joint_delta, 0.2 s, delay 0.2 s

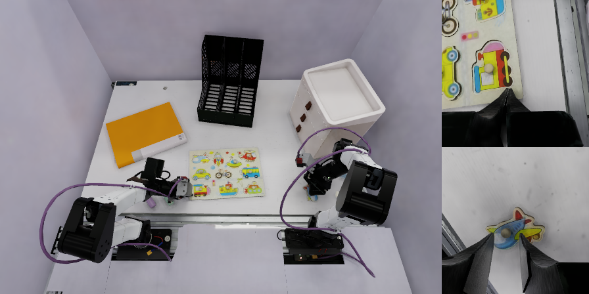R joints -21 87 44 -59 -27 -83, 179 -328 28, -1 47 -88, 86 -45 -25, 30. L joints -14 69 17 -14 55 70, 162 142 25, 4 -85 -52, -99 4 -14, 0. Camera -169 9 957, 51 2 -86, 0 -100 -2

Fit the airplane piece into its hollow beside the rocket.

R503514501503504499494 L502504498484472503500
